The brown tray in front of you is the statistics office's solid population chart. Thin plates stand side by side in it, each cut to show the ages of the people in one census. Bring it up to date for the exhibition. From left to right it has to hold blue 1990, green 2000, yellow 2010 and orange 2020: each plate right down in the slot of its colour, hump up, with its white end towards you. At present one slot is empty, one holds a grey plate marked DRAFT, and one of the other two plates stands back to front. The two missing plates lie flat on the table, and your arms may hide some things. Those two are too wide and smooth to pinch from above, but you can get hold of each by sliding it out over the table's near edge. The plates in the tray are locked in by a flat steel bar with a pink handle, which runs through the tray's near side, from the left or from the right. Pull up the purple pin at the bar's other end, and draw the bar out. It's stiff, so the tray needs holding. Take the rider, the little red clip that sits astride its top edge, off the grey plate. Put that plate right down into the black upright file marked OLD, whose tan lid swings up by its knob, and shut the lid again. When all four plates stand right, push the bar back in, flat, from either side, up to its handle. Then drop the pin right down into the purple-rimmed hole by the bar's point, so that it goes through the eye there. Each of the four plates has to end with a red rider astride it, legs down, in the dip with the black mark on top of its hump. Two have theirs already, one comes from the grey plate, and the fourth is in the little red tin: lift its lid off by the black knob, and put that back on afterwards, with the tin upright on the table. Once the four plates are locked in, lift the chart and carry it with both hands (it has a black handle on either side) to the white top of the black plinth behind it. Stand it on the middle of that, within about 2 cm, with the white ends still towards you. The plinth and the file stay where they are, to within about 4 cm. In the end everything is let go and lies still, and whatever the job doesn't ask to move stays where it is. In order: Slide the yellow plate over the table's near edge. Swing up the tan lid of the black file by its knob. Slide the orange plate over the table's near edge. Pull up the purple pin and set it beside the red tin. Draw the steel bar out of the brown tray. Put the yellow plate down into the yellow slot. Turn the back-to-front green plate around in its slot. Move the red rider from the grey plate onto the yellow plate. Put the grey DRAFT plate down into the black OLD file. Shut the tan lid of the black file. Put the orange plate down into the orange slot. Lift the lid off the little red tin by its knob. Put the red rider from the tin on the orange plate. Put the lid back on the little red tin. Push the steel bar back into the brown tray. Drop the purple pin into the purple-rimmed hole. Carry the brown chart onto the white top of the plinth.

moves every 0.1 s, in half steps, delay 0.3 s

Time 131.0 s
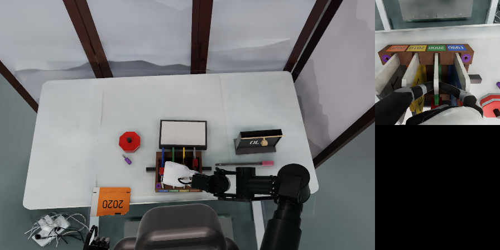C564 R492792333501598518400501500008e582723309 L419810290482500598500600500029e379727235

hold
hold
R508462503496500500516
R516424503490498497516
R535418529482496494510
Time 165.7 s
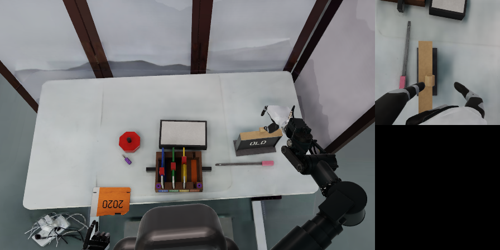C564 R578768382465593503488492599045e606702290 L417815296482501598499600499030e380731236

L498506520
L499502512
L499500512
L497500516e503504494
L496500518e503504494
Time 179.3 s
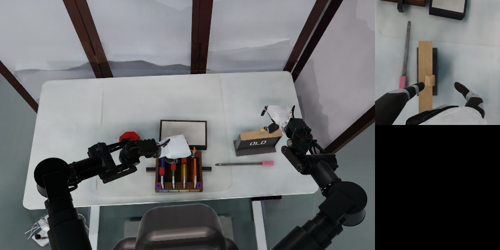C564 R578768382465593503488492599046e606702290 L501774345516596477596490525030e413710307

L497508530495476489500e502502500
L488514545491464489500e502504500
L476520562487450487500e502506500
L459530575485440485500e502508502
L438538581485432487500e502508502
L416546585485426491500e504508502
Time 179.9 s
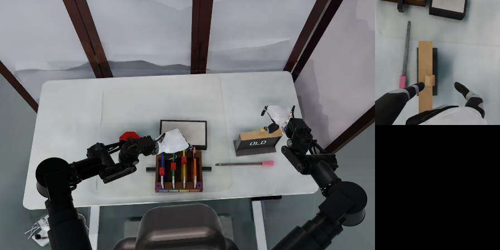C564 R578768382465593503488492599046e606702290 L500776353529593476588484545030e414710308

L396554579484422495500e504508502
L380558565484418499500e504508502
L369560548486420501500e504508502
L367556530486426503500e502508500
L376550515488434505500e502506500
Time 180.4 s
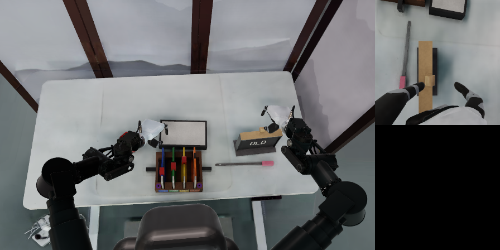C564 R578768382465593503488492599046e606702290 L479787374550586491538487592030e414712308

L393540502489444505500e502506500
L422530495492458503500e502504500
L452518496496476502500e502502500
L482508496498492502500e502502500
hold
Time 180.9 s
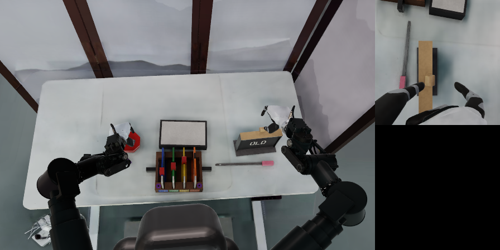C564 R578768382465593503488492599046e606702290 L448799379547588511479499598030e415713308

hold
hold
hold
L500512500
L500524500
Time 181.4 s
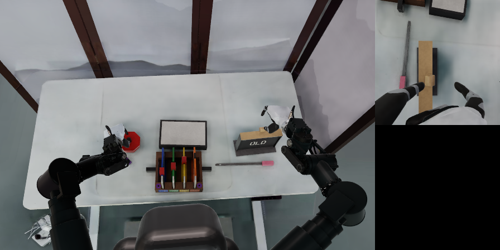C564 R578768382465593503488492599046e606702290 L444801379545588513472500596030e415714308

L502532500
L502532500
L500520498500500500486e516504505
L500508498500500500486e512496505
L504494504502500500493
L504496502
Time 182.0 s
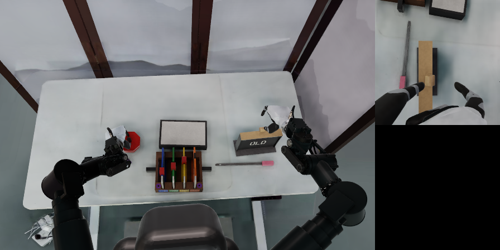C564 R578768382465593503488492599046e606702290 L444807378545588513472500596030e416718309

hold
hold
L500500500500500500487
L500500500500500500487
L500500500500500500494
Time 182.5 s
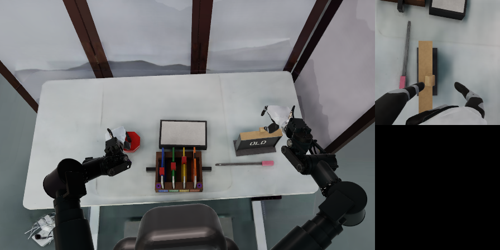C564 R578768382465593503488492599046e606702290 L444807379545588513472500596022e418717309

L500500500500500500494
L500500500500500500494
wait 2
L500492500
L500484500
L498464502
L496450502
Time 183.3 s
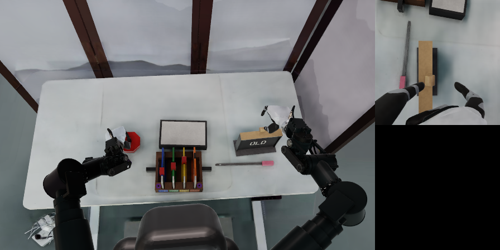C564 R578768382465593503488492599046e606702290 L444807378545588513472500596017e418716309

L498462504e500462500
L496484504e506478503
L500494504
hold
hold
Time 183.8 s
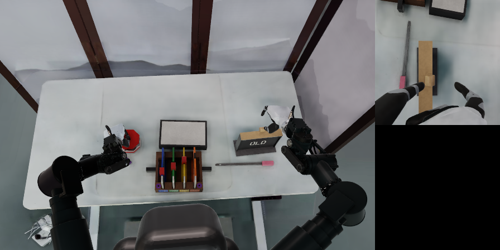C564 R578768382465593503488492599046e606702290 L444800378545588513472500596017e417711309

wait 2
L471500513502502498490e479508492
L397502533504504496490e436526470
L312508531e404536449
L306514508500492504490e416530450
L390512494500492504490e458514472
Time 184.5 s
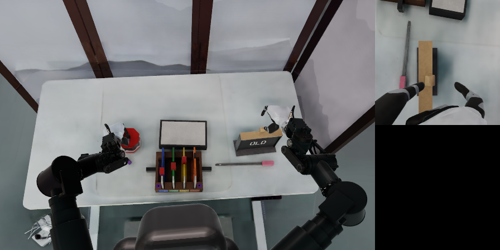C564 R578768382465593503488492599046e606702290 L441799381547588513475499597017e415711308

L468506493
hold
hold
hold
hold
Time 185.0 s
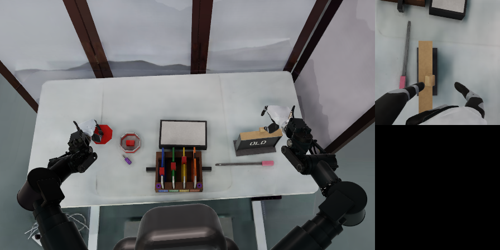C564 R578768382465593503488492599046e606702290 L415800383546588514474498596017e402715301

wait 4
L500508500
L500514500
L502518500
L502518502
L502520502
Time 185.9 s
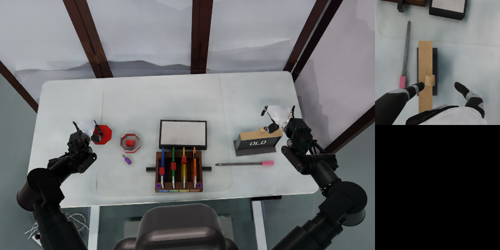C564 R578768382465593503488492599046e606702290 L415801383546588515473498596017e402716301

L502520500
L504520498
L504518500
L504518500
L504518502
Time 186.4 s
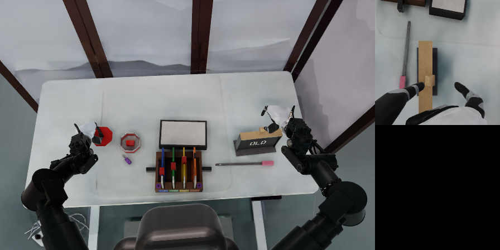C564 R578768382465593503488492599046e606702290 L414806383545588515473498596017e404719301

L504518502
L504518500
L504520500
L504518500
L504512500
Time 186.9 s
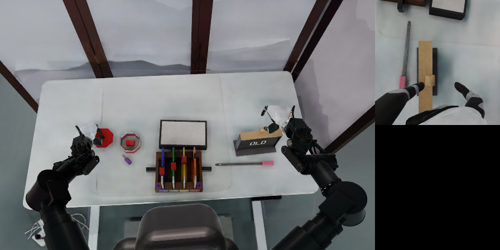C564 R578768382465593503488492599046e606702290 L414810383545588515473498596016e405723302

L504504500
L504500502500500500522
L504500502500500500522
L504500502500500500514
L502498502500500500505
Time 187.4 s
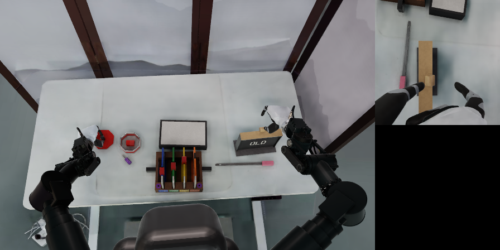C564 R578768382465593503488492599046e606702290 L414813383545588514473498596017e406725302

hold
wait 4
L500466500
L500430500
L496442504
L494476503
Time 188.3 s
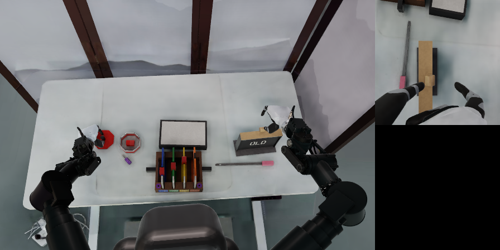C564 R578768382465593503488492599046e606702290 L415812383545588514473498596029e406725302

L496500498
L496500498
L496500498
hold
L518502500498504502500e511498507
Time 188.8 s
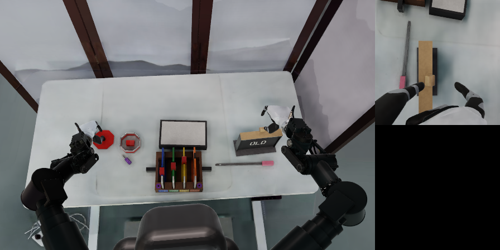C564 R578768382465593503488492599046e606702290 L415804383545588515473498596029e404718302

L570506498491512507500e540488526
L629504494484522517500e578474547
L656494486483530529500e610460554
L642480483487530537500e618452545
L608472486491526535500e608456530
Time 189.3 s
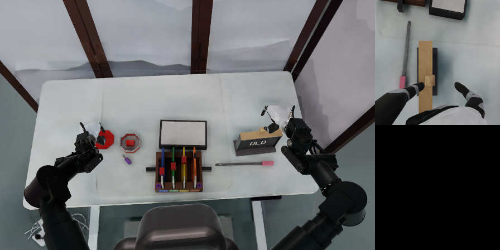C564 R578768382465593503488492599046e606702290 L422806382541591508477501597029e408716304

L567476492496518526500e575468515
L532486497501508512500e534486505
L512496497
L504500498
hold
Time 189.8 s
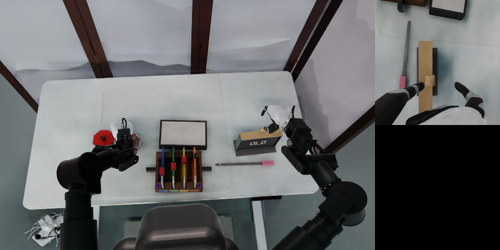C564 R578768382465593503488492599046e606702290 L445802379516599494494507600029e430708313

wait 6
L500506500
L500512500
L500516500
L500516498
L498516498e516504501
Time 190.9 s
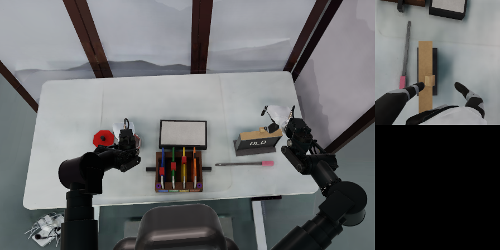C564 R578768382465593503488492599046e606702290 L446802378516599495494506600029e432708313

L498516500e518502502
L504512502
L502512502
L498514498
L498516498
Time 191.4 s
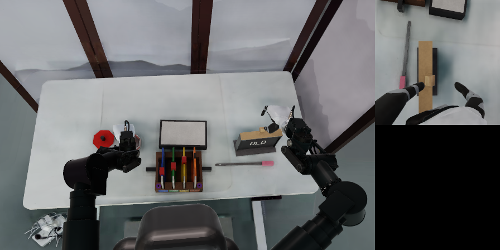C564 R578768382465593503488492599046e606702290 L446806378516599494494507600029e434710313

L498518498
L498516498
L498516498
L498516500
L498516500
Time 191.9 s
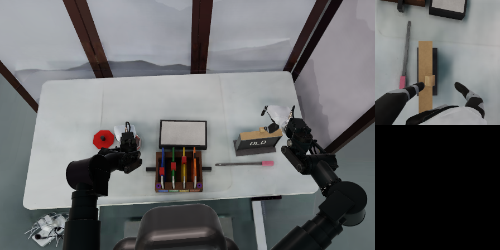C564 R578768382465593503488492599046e606702290 L446809378516599494494506600029e435713313

L498514498
L498514498
L498512498
L498512498
L498512500
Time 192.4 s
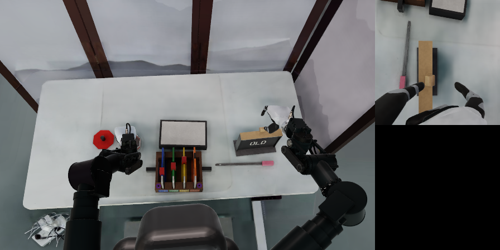C564 R578768382465593503488492599046e606702290 L446812378516599495494506600029e435715313

L498510500
L498508498e508500501
L498504498
hold
hold
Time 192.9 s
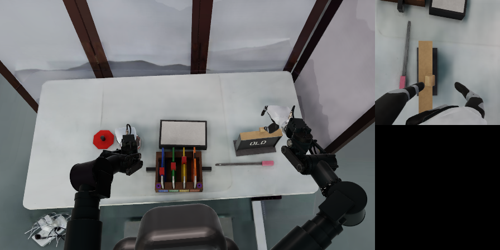C564 R578768382465593503488492599047e606702290 L446814378516599494494507600029e436717313

hold
hold
L500502500500500498494
L500502500500500498494
hold
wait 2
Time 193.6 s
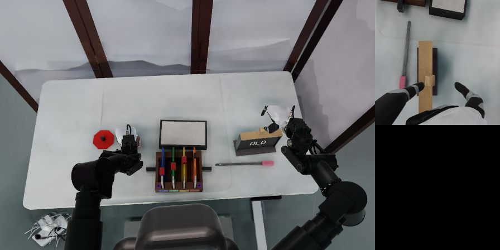C564 R578768382465593503488492599047e606702290 L447814378516599494495506600029e437717313

hold
L500500500500500500483
L500500500500500500483
L500500500500500500492
L500500500500500500492
L500500500500500500492
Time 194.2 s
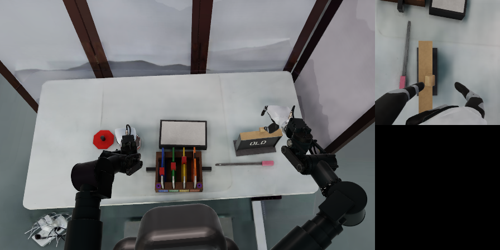C564 R578768382465593503488492599047e606702290 L446814378516599494494507600021e436717313

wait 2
L500486500
L500472500
L500444500500500498490
L502424500501502494490
L505410494500504480490
L507410487499506466490
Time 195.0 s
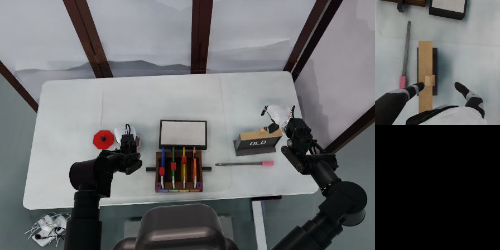C564 R578768382465593503488492599047e606702290 L446811378517598494495507600021e435713313

L502410482497504462490
L500410482497504462490
L502410482499506462490
L502412480499504462490
L502412480498504460490
